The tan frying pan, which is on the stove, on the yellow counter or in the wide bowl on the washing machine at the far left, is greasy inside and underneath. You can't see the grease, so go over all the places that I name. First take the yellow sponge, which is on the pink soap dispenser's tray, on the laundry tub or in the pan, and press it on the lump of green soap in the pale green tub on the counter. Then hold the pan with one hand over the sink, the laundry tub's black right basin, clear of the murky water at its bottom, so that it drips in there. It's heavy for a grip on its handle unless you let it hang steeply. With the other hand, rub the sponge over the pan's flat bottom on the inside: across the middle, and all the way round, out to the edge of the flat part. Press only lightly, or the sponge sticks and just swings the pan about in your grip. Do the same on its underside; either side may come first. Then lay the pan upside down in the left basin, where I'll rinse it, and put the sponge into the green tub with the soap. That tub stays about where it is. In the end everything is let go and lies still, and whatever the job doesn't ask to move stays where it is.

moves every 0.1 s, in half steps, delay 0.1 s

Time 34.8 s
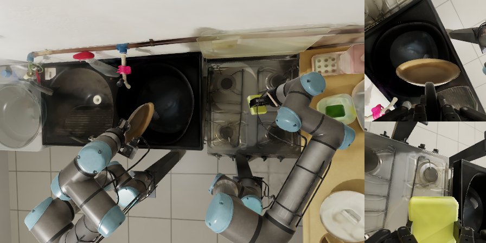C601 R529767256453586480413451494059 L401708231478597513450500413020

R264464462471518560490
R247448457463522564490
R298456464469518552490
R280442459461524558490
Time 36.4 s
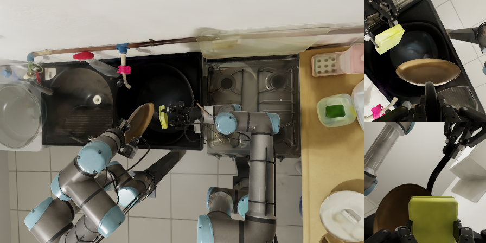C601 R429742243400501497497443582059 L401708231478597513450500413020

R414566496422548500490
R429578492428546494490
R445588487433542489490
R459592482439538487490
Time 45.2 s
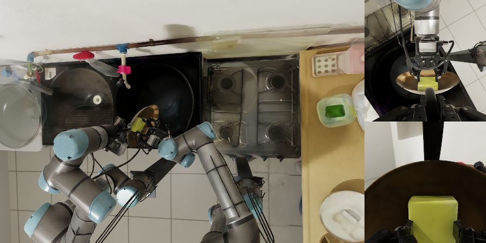C601 R394762233416533544548504588059 L402708230498600501450500413020

R504542500 L500500500500500498490
R506542500
R506542500
R506544500
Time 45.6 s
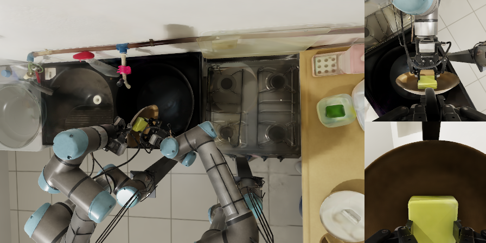C601 R395767233417534544547504588059 L402708230498600501450500413020

R506546498502500502490
R506548498 L500500500498500498490
R506548498502500504490
R506544498
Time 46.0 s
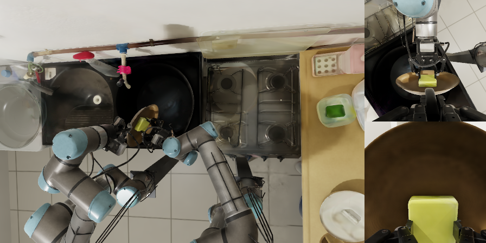C601 R396772233416533544547504588059 L402708230499600501450500413020

R509526510
R511508519
R514494529500498502490
R516484535 L500500500500500498490
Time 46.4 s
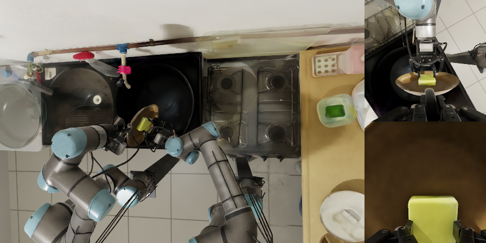C601 R396777233416532544547504588059 L402708230500600500450500413020

R516478541500496500490
R514480533
R512476533
R510472532
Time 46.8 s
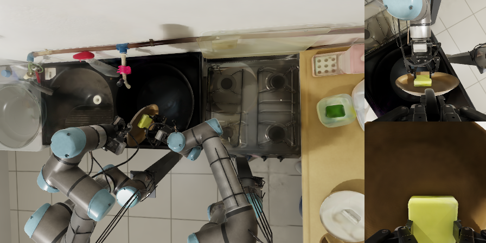C601 R398775237415532542546504589059 L402708230500600500450500413020

R510466534 L500500498498500498490
R510462534500498500490
R510460536
R510464532
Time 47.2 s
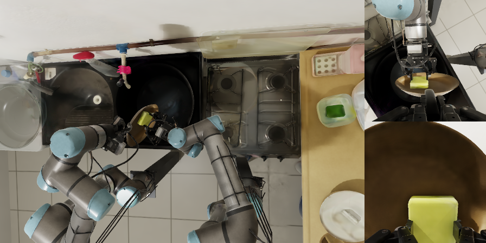C601 R399772241415533542545504589059 L402708230501600500450500413020

R501464518
R494464504500500498490
R488462493 L502500500500500498490
R483458485
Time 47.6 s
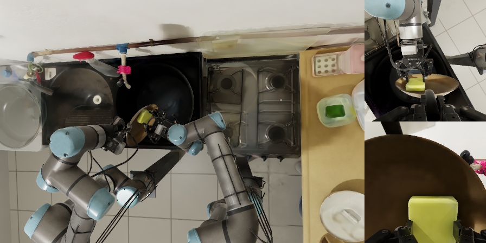C601 R400768243415533541545504589059 L402708230501600499450500413020

R481456479
R483460481
R481464477500502498490
R481466475 L500500500500500498490
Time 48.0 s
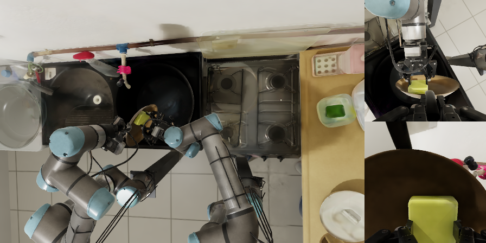C601 R398764241415534541545504589059 L402708230502600499450500413020

R478468471500504498490
R476468469
R476468467502504500490 L500498500498500498490
R481474475
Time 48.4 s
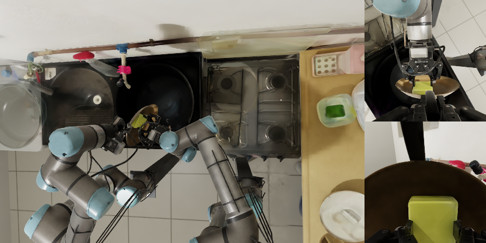C601 R395761237416535542546504589059 L402708230503600499450500413020

R481484473502504502490
R482496471
R482504467502504502490
R482514463 L500500500498500498490
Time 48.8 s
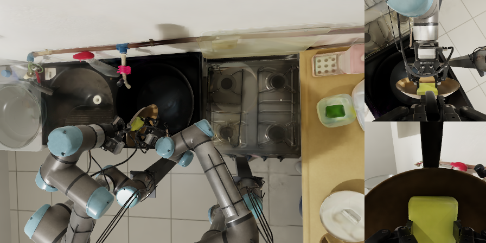C601 R393759234417535544547503588059 L402708230504600498450500413020

R482516461502506502490
R486512469
R486516471
R489520473
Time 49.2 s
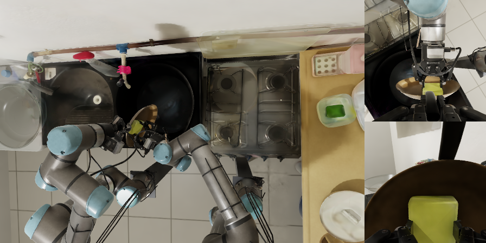C601 R391761230418534545549503587059 L402708230504600497450500413020

R489526473502502504490
R486530471
R486532471 L500500500500500498490
R489526475
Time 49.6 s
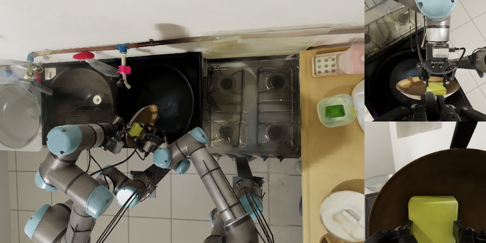C601 R390764227418533546550503587059 L402708230504600497450500413020

R495528488
R504530502502500504490
R511534511
R515536519 L500500500498500498490
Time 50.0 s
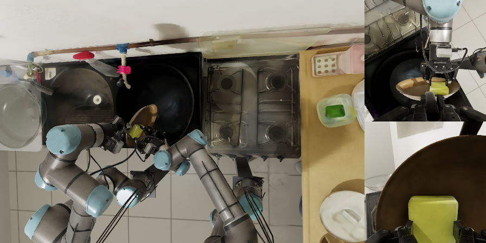C601 R389767225418532547550503587059 L402708230505600497450500413020

R517538525
R515532523500500502490
R515528527500498502490
R518526529
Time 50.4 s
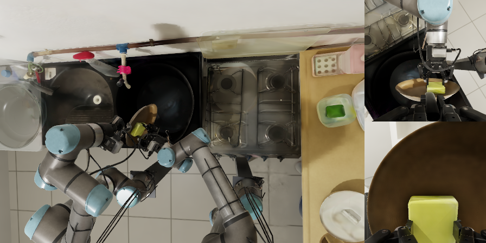C601 R391772227417531547550503587059 L402708230506600497450500413020

R520524533502496504490 L500500500500500498490
R520524537
R522524537502496504490
R518518529
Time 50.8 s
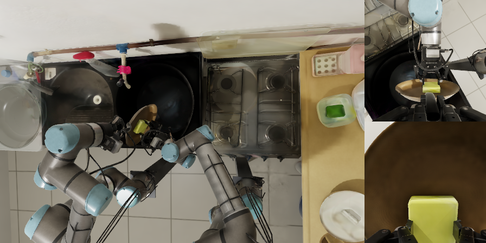C601 R393775230416530546549503587059 L402708230507600496450500413020

R511500521
R505482516500498500490 L500500498498500498490
R499468512
R497456510498500498490
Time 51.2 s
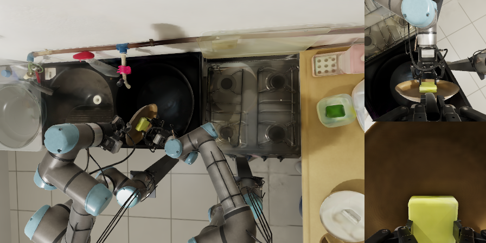C601 R394777233415529545548503588059 L402708230507600496450500413020

R494450508
R494446508
R494448506
R506460498498500494490
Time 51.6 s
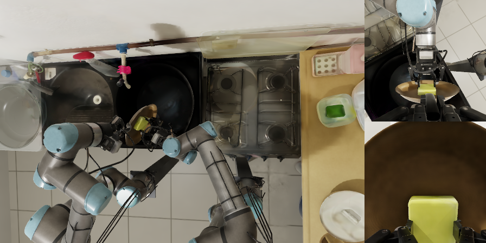C601 R394772234416530544548504588059 L402708230508600495450500413020

R516472491495500490490
R525482487493500486490
R531490484493500486490
R533492484493500486490
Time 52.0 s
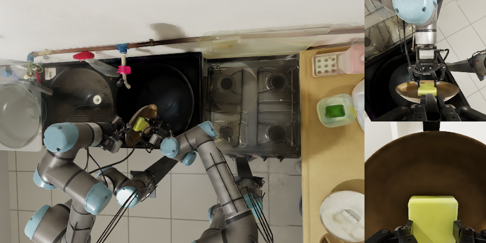C601 R395769233417534543548504588059 L402708230508600495450500413020

R531494484493500488490
R529494486495500488490
R525494489495500490490
R523494489495500490490
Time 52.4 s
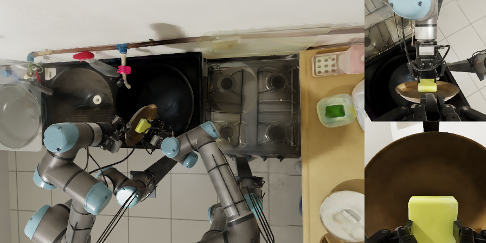C601 R399769231419540542548504588059 L402708230508600495450500413020

R522492491495500490490
R520492491496500492490
R518492493496500492490
R518492495498500494490
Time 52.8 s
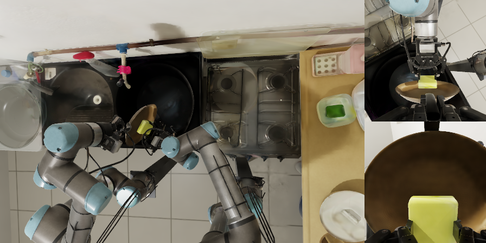C601 R401769229420545541548504588059 L402708230508600495450500413020

R516492495498500494490
R514494495
R512494495498500496490
R512494497
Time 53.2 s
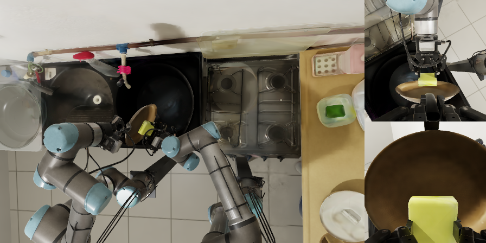C601 R403768228422547540548504588059 L402707230508600495450500413020

R510494497498502496490
R510492497
R508492498
R508492498500500496490
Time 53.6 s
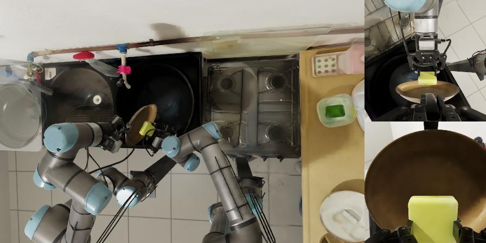C601 R405768228423549540548504588059 L402708230508600495450500413020

R508492498
R508494500
R508494500500500496490
R508494500
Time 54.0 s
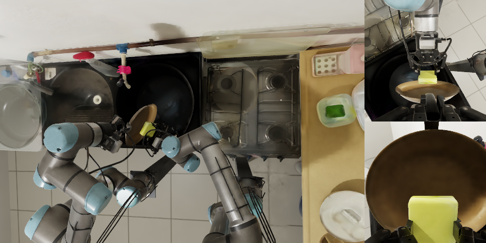C601 R405768227423550540548504588059 L402708230508600495450500413020

R508492500
R508492500498500498490
R506492500
R504494500
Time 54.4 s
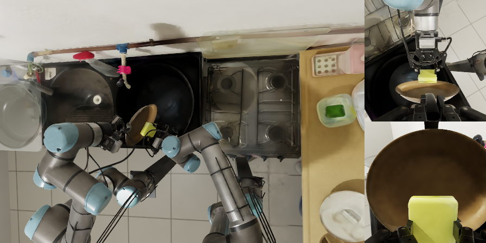C601 R406768227424552539548504588059 L402708230508600495450500413020

R502494500
R502494502
R502494502
R500496502
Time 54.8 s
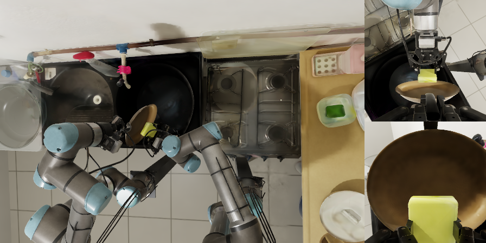C601 R407768227424552539548504588059 L402708230508600495450500413020

hold
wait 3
R512498499
R542492494502502506490
R583484486505502514490
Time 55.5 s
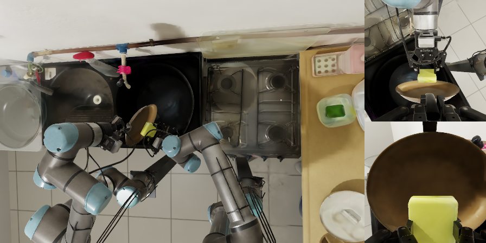C601 R407767227424552539548504588059 L402708230508600495450500413020

R624480468509504524490
R653480446516504531490
R662488424520504535490
R653498404526504537490
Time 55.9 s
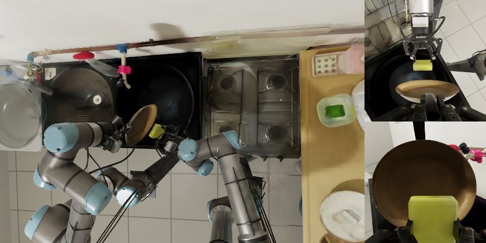C601 R420764224420544542549505587059 L402708230508600495450500413020

R631512395528504533490
R599522401528502529490
R566524419523502521490
R539520444517502513490
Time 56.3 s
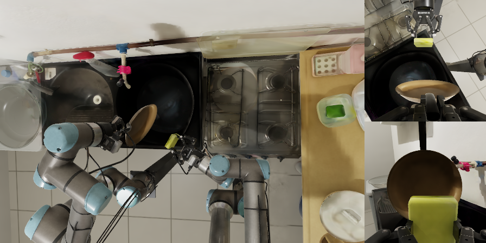C601 R437764213416527547549503587059 L402708230508600495450500413020

R520514465510500507490
R509510482
R503506490
R502504496
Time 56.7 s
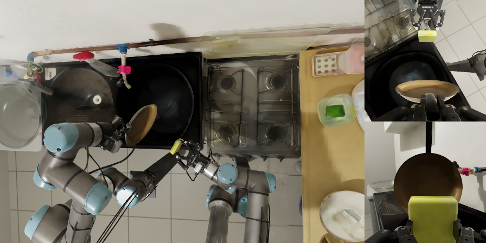C601 R441766208415521549550500587059 L402708230508600495450500413020

R502504498
R500502498
hold
hold
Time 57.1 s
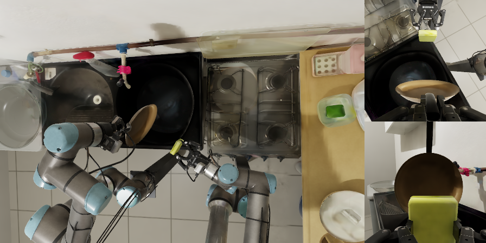C601 R441767207415520548549500587059 L402708230508600495450500413020

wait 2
L500500500502526498490
L500500500504550496490
L500500500508596494490
L502500500512632491490
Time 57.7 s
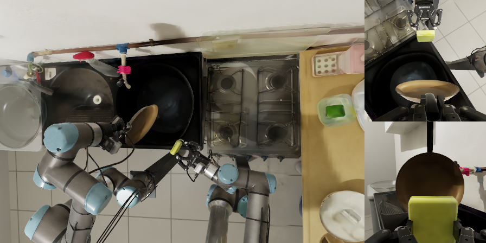C601 R441767207415521548549500587059 L402708230508600495442501418020

L502500500514660491490
L502500500516678491490
L500500500516686491490
L500500500516692491490
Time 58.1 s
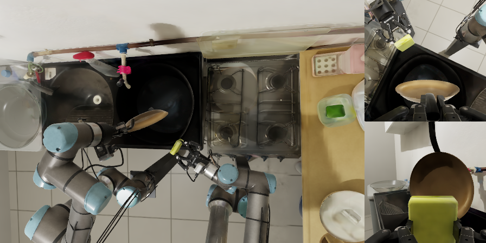C601 R441767207415521548549500587059 L402707230508600495410506457020

L500500500518700491490
L500500500518706491490
L500500500517712489490
L500500500517718489490
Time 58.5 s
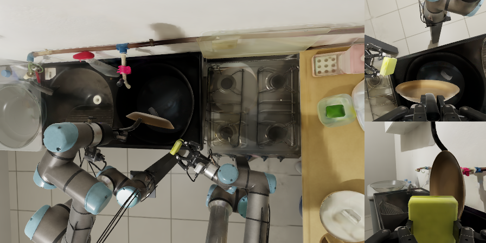C601 R441767207415521548549500587059 L402708230508600495407509535020

L500500500519724489490
L500500500519730489490
L500500500519722489490
L500500500517714489490
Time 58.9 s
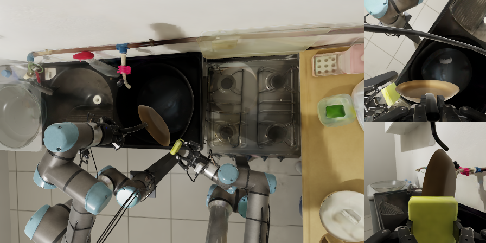C601 R441767207415521548549500587059 L402708230508600495452508587020

L500500500516694491490
L500500500514672491490
L500500500512632493490
L500500500508592496490
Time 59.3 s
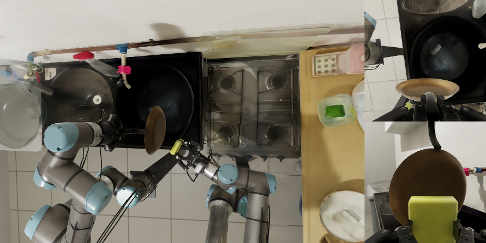C601 R441767207415521548549500587059 L402708230509600495521503598020

L500498500504552498490
L500498500502526498490
L500498500502512500490
hold
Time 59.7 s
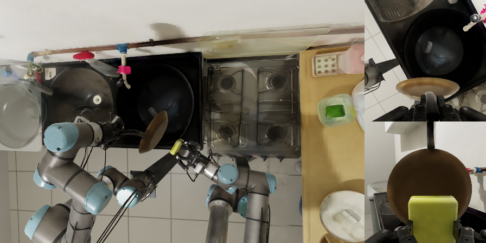C601 R441767207415521548549500587059 L402708230509600495548500588020

hold
hold
hold
hold
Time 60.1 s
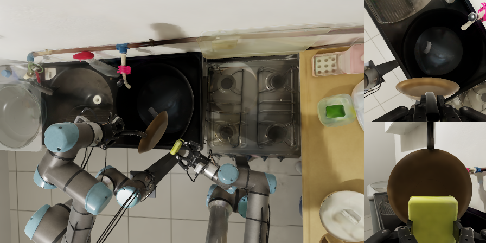C601 R441767207415521548549500587059 L402707230508600495550500586020

hold
hold
hold
hold
R494500502498500498490
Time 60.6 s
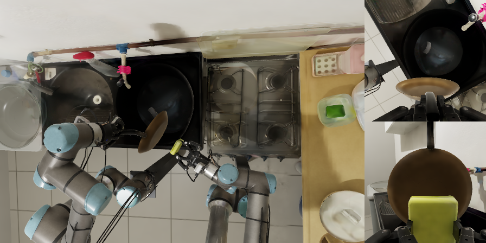C601 R441767207415521548549500587059 L402707230508600496550500587020

R475500511496500496490
R447496519496498494490
R419490528496498494490
R401482529
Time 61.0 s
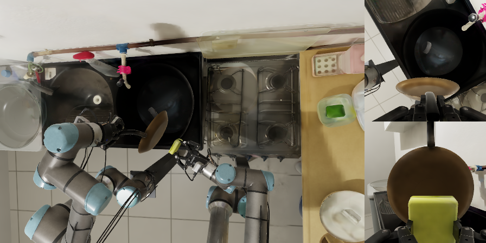C601 R438767208415523548549501587059 L402707230508600496549500587020

R405480525
R429482518
R452486510
R474490505
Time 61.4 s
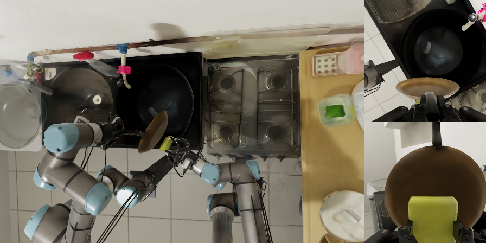C601 R428765211415525547549501587059 L402707230508600496550500587020

R486494503
R492496502
R496496502
R498498502
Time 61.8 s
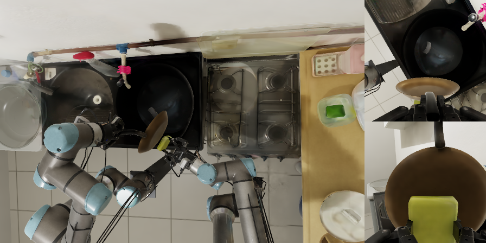C601 R426765211415525547549501587059 L402707230508600496550500587020

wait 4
R492502508500500504490
R485502517502500506490 L500500500502500504490
R477504525502500508490
R471506530504500508490 L500500500504500508490
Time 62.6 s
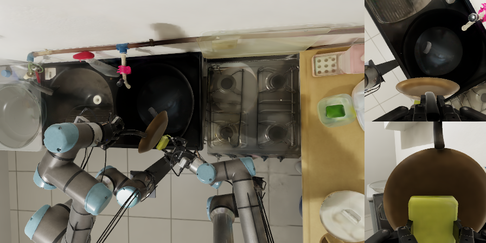C601 R425764213415523547549501587059 L402707230508600496550500587020

R472506531504500508490 L498500500504500508490
R470506534504500508490 L498500500504500508490
R470506534504500508490 L498500500504500508490
R468506536504500508490 L498500500504500508490
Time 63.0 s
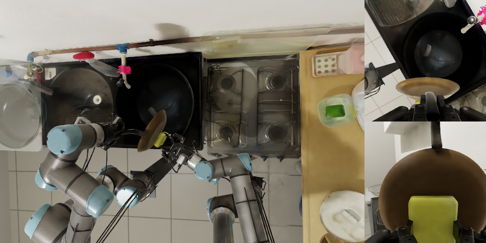C601 R422765216414520548549501587059 L402708230505600497550500587020

R468506536504500508490 L498498500504500508490
R470504534502500508490 L498498500504500506490
R467506530505500510490
R463506528507500512490
